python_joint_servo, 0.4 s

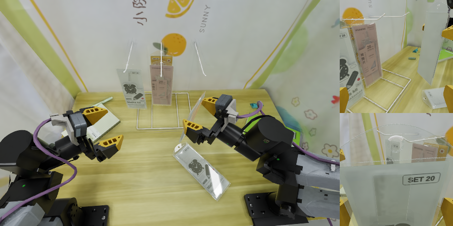R joints 53 62 24 39 5 0, 234 -50 253, 68 73 1, 73 -68 0, 84. L joints 0 35 11 25 58 0, 215 191 235, 53 -85 1, -85 -53 -2, 92. Camera -13 54 620, 56 -7 -83, -7 -100 3
right.servo_j([0.919, 1.087, 0.411, 0.684, 0.095, 0.004])
right.gripper.move(0.084)
left.servo_j([0.004, 0.617, 0.199, 0.432, 1.014, 0.008])
left.gripper.move(0.092)

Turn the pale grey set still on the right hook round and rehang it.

right.servo_j([1.048, 1.223, 0.461, 0.751, 0.692, 0.022])
right.gripper.move(0.066)
left.servo_j([0.007, 0.609, 0.194, 0.423, 1.020, -0.003])
left.gripper.move(0.093)
